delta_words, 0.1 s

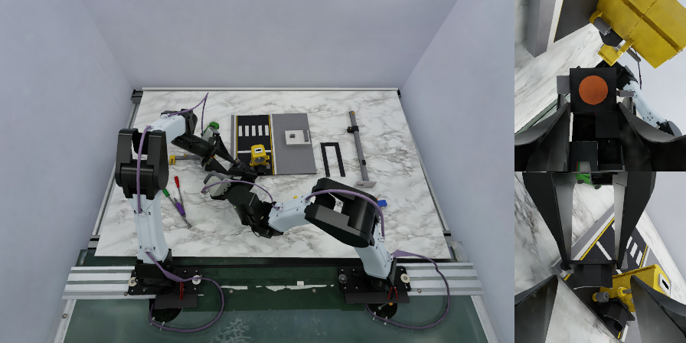R -68 760 427, -40 18 90, 56 -73 39, 69. L -89 759 447, 82 56 -13, 55 -71 43, 43. Camera 840, 0 87 49, 100 0 0

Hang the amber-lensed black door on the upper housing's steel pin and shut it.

R right 2 down 4 away 5 tipnear 1 ccw 1 tipright 1 open 1 L right 0 close 43
